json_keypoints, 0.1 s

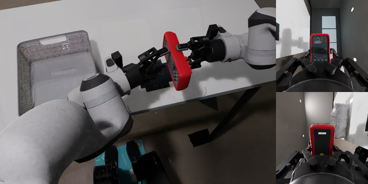R 630 -214 257, 1 100 0, -1 0 -100, 79. L 622 -171 265, 33 -94 0, 0 0 100, 85. Camera 148 20 901, 50 -11 -86, -21 -98 0
{"right": {"points": [628.8, -333.6, 257.4, 630.0, -213.7, 306.9, 629.4, -213.6, 208.0]}, "left": {"points": [582.6, -57.8, 264.3, 622.1, -171.0, 317.1, 622.5, -171.1, 212.1]}}

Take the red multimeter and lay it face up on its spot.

{"right": {"points": [628.9, -333.6, 257.3, 630.0, -213.7, 286.9, 629.6, -213.6, 227.9]}, "left": {"points": [588.2, -71.4, 259.6, 627.9, -184.7, 312.1, 626.2, -185.2, 207.1]}}
